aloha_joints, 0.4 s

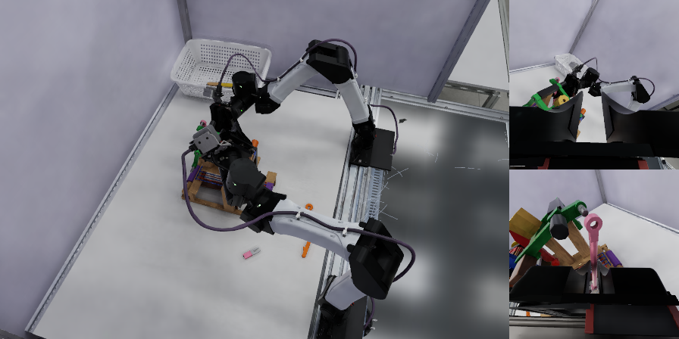R joints 12 118 68 45 -55 16, 463 -57 159, 39 92 -4, 86 -38 -35, 10. L joints -16 80 63 30 42 -43, 355 63 382, 50 -85 17, -76 -33 56, 34. Camera 126 621 1074, 16 -55 -82, -96 -28 -1
[-0.286, 1.405, 1.099, 0.519, 0.742, -0.747, 0.40, 0.207, 2.059, 1.180, 0.781, -0.956, 0.277, 0.12]

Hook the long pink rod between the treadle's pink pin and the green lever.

[-0.286, 1.405, 1.099, 0.519, 0.742, -0.747, 0.41, 0.216, 2.004, 1.249, 0.518, -0.946, 0.150, 0.00]
